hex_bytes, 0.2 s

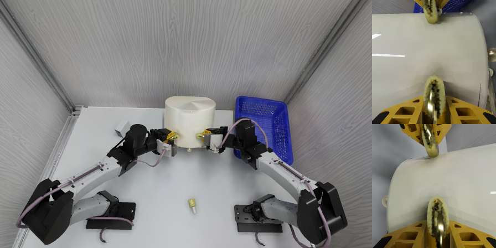R 97 738 378, -83 41 38, 4 -64 77, 16. L -40 744 378, 77 38 51, 1 79 -61, 16. Camera 930, 2 86 51, 100 -3 0

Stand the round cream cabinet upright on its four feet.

8488C78068B37C78E6FFF7F57567F174E813700FFF
